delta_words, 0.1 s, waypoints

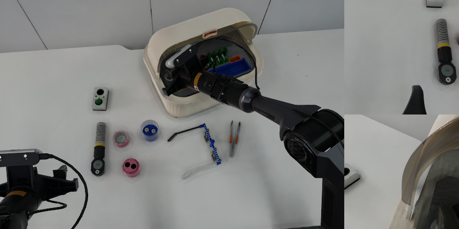R -3 734 509, -60 50 62, 72 0 69, 18. L -276 653 175, -5 76 65, 100 0 7, 59. Camera 896, 0 90 44, 100 0 0

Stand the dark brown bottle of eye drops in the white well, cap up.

R left 2 down 8 near 2 ccw 1 close 6 L down 1 away 1 tipnear 1 cw 1 open 1
